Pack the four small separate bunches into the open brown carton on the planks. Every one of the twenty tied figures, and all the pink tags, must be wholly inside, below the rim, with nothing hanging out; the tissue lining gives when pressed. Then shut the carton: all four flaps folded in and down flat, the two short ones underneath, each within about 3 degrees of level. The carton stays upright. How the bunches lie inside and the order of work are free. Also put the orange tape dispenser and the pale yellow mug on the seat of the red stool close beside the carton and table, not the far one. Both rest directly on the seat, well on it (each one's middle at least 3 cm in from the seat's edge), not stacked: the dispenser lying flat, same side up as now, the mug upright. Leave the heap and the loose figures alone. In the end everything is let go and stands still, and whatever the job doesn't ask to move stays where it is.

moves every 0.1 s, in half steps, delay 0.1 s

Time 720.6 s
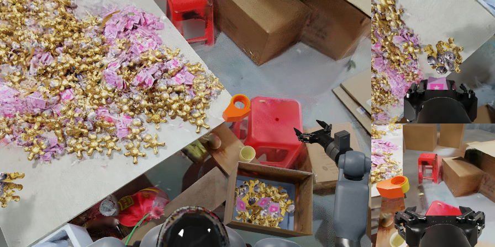C568 R622800375474561575595501532103e621764231 L318761310465587536464523410047e376700199

hold
hold
hold
hold
hold
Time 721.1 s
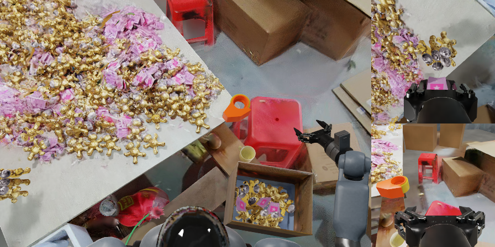C568 R622800375474561575595501532103e621764231 L318761310465587536464523410047e376700199

hold
hold
hold
hold
hold
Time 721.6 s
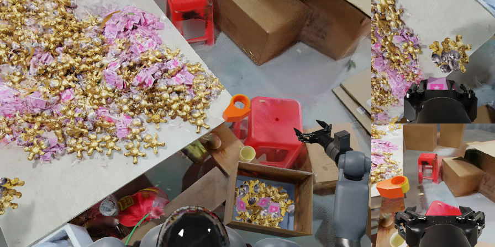C568 R622800375474561575595501532103e621764231 L318761310465587536464523410047e376700199

L530500508499504496490
L560500516501508492490
L570496522503510490490
L568496520503508490490
L571496520503508490490e505484497
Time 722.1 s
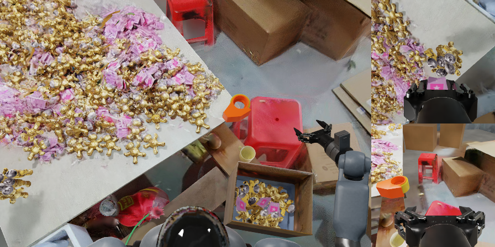C568 R622800375474561575595501532103e621764231 L329761313472588538461526412047e376700198

L570498519501508492490e505482497
L569498517501508492490
L572498518503510490490
L570496516503510490490
L570496516503508490490
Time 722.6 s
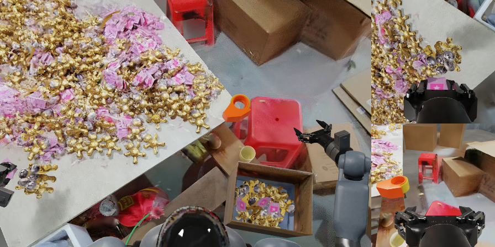C568 R622800375474561575595501532103e621764231 L345761317482589541458531415047e377698198

L572496518501508492490
L570496516501510492490
L574496518503510490490
L576498517502510489490
L573498516500510490490
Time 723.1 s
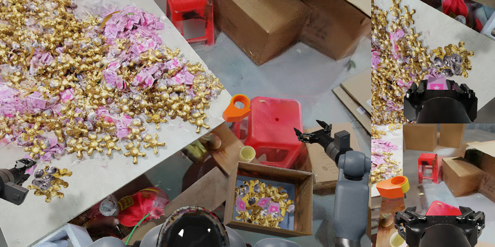C568 R622800375474561575595501532103e621764231 L365760320494590544455537419047e377698198

L570498516501510492490
L575498515501510492490
L575496515500510490490
L575496512500512490490
L575498512500512490490
